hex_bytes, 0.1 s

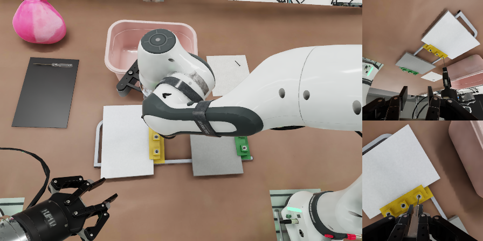R -9 730 317, -1 100 -1, 47 2 88, 10. L -108 542 51, 56 67 49, -65 0 76, 38. Camera 859, 9 92 37, 99 -10 0

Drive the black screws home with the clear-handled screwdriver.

8017F88008028079CCFFF8008008008008008008BC
